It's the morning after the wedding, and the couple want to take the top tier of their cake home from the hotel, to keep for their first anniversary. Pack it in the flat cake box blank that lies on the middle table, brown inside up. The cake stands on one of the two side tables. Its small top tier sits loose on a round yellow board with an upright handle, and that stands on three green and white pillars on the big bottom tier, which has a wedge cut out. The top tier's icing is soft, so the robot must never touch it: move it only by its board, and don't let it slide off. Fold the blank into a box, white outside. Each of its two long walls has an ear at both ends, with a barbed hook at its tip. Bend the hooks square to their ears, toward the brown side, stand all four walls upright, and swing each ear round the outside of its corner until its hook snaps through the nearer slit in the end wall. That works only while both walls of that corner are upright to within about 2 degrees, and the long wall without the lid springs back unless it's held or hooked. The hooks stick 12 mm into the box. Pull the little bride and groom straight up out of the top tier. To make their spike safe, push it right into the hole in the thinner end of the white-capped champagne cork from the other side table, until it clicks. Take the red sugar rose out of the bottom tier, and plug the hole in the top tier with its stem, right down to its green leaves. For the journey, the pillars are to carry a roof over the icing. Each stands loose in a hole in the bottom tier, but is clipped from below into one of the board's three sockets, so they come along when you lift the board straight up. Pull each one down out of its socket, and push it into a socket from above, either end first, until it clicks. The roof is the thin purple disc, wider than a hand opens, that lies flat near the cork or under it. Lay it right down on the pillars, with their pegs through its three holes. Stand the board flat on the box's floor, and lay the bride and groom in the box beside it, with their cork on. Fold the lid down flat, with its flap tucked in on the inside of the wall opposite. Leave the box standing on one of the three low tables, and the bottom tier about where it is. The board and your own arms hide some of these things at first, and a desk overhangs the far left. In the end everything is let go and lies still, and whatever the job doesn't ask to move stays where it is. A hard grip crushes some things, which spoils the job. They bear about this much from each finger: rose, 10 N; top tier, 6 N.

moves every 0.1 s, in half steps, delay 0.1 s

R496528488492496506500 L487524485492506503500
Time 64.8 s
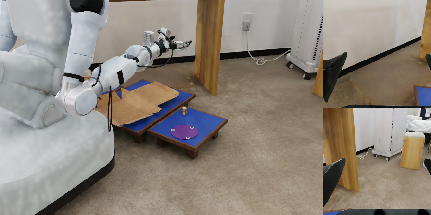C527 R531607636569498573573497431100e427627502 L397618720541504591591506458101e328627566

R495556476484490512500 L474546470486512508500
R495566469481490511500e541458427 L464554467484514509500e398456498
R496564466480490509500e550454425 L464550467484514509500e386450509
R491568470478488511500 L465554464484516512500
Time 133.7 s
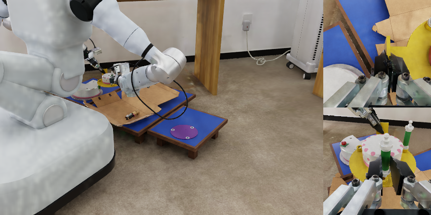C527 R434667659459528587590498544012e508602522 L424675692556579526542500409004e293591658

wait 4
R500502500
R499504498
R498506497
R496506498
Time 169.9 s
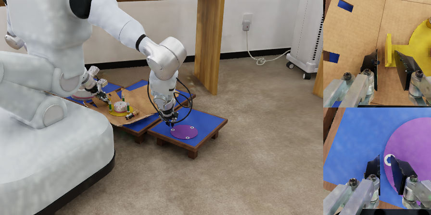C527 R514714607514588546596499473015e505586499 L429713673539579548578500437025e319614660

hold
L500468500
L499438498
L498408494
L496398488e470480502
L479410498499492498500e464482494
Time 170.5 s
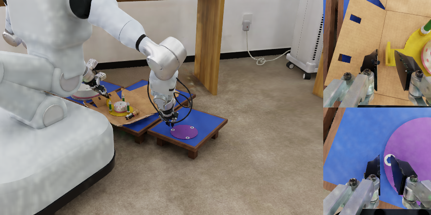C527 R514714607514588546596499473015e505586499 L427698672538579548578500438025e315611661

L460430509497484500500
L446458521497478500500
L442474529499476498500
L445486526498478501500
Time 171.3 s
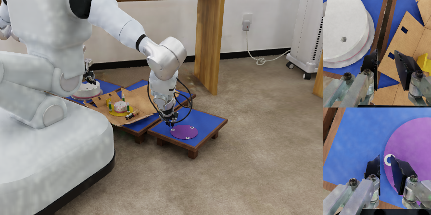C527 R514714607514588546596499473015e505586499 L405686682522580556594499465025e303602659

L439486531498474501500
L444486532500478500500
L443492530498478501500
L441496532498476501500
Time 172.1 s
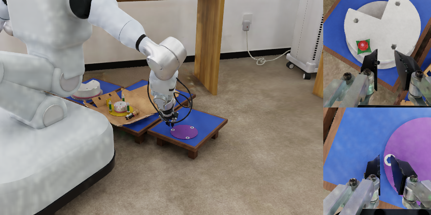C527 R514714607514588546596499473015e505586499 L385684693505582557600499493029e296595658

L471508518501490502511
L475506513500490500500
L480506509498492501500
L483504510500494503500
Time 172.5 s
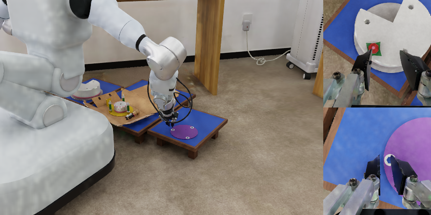C527 R514714607514588546596499473015e505586499 L380685695501582557600499499040e294593658

L485504510500494500500
L487502509
L485502510501494502500
L487504506e498504494
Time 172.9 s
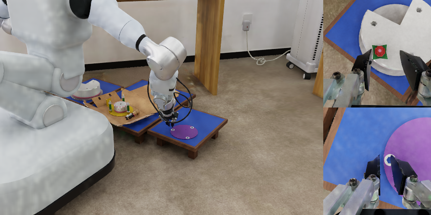C527 R514714607514588546596499473015e505586499 L377686697499582557600500503040e294593658

L495502503
hold
hold
hold
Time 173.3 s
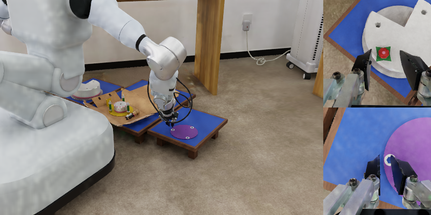C527 R514714607514588546596499473015e505586499 L377686697498582557600500504040e294594657

hold
L501514502499498498500
L501528504
L496534505500496500495
L495534506501494502495
L496534505498496501494
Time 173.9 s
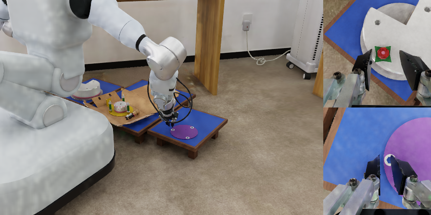C527 R514714607514588546596499473015e505586499 L377691698497582557600499507036e295596657

L496532505
L496530505
L497530502
L497518502501500502495
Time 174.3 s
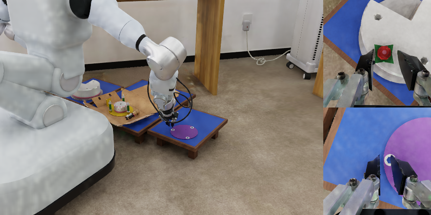C527 R514714607514588546596499473015e505586499 L377697699497583556600499507033e296599656

L496508501500500500495
L499502498500500500494
L497500500500500500494
L498500501500500500494
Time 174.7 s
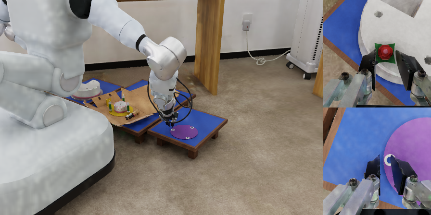C527 R514714607514588546596499473015e505586499 L377698699497582557600499507026e297599656

L500500500500500500494
L498500501500500500494
L498500501500500500494
hold
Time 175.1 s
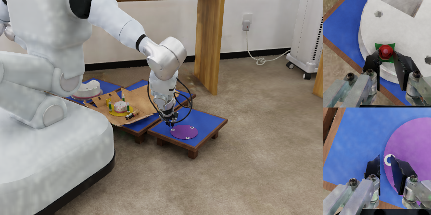C527 R514714607514588546596499473015e505586499 L376698699497582557600499507019e297599656

hold
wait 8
L500488500
L500474500
L502466499
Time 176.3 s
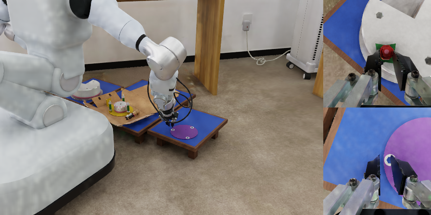C527 R514714607514588546596499473015e505586499 L376696699497582556600499507019e296598656

L502468499
L504454499
L507440500
L534450486502512499500
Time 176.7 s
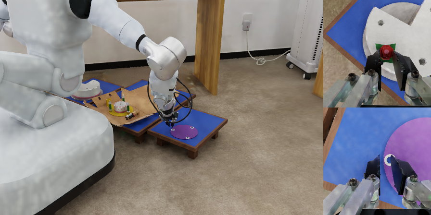C527 R514714607514588546596499473015e505586499 L376688699496583556600500507019e295595657

L557470470502524499500
L541488471499516498500
L542496473499516498500
L556498468500524500500
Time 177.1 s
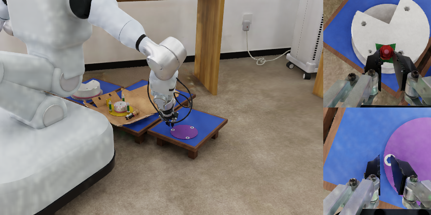C527 R514714607514588546596499473015e505586499 L385684695503582557600500495019e296596658

L563500461500526500500
L561498462500524500500
L564500459499526498500
L561498462499524498500
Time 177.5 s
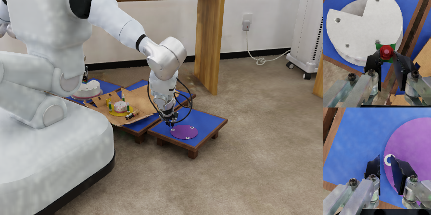C527 R514714607514588546596499473015e505586499 L398684687514582555597499476019e300601658

L559498463500524500500e520530491
L566498461500528500500e522534489
L560502460497524500500
L558500464500524500500
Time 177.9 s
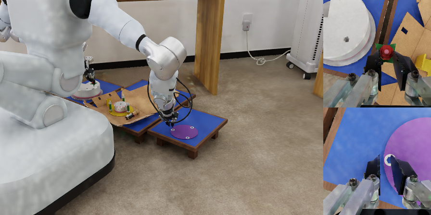C527 R514714607514588546596499473015e505586499 L410684679523583551591500459019e304606657

L562498463502526499500
L558500464500524500500
L559500466500524500500
L563500465500526500500
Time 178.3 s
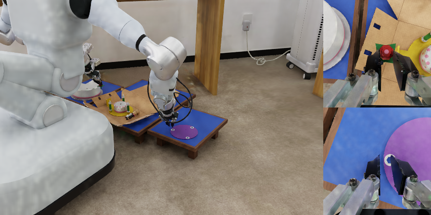C527 R514714607514588546596499473015e505586499 L422684672532582547582500443019e310610658

L559500466500524500500
L559498466500524500500e528522495
L562498463500526500500e530522498
L557500467499524498500
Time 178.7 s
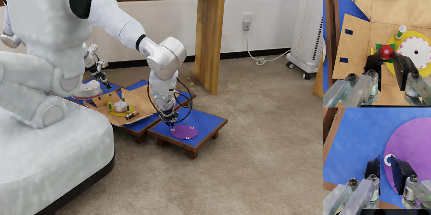C527 R514714607514588546596499473015e505586499 L435684663540583539571499429019e317614659

L557504470502524499500
L557506467503524500500
L548506471500520500500
L527520486500510500500e525496519
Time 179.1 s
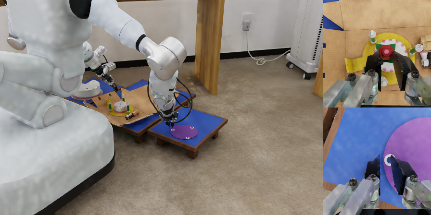C527 R514714607514588546596499473015e505586499 L446685656547582532558499419019e323616660

L512534496500504500500e519494516
L507534495
L503528500
L503522500
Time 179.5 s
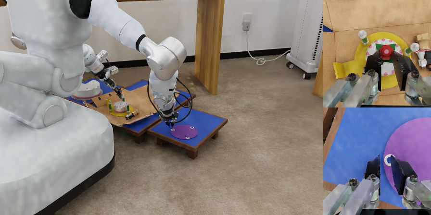C527 R514714607514588546596499473015e505586499 L448691656547582531557499418019e326616662

L500520500
L500518497
L502516496e509496509
L500516497e509496509
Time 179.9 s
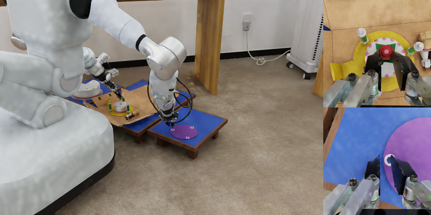C527 R514714607514588546596499473015e505586499 L448694656547582531557499418019e326616662

L502514499
L502510499
L502504499
L502502499
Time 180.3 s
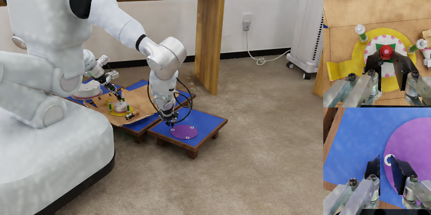C527 R514714607514588546596499473015e505586499 L448696656547582531557499418019e327616662

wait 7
L502502499
hold
L502504499
L500506500
L500508500
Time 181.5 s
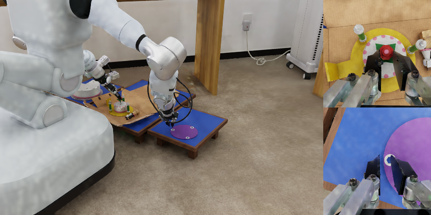C527 R514714607514588546596499473015e505586499 L448697656547582531557499418019e327616662

L500510500
L500510500
L499512498
L500514500
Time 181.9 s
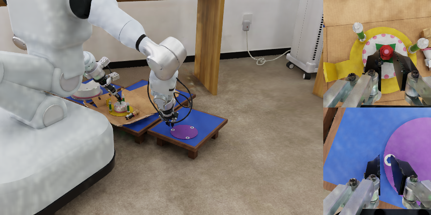C527 R514714607514588546596499473015e505586499 L448699656547582532557499418019e328617662

L500516500
L500512500
L499512498
L499514498
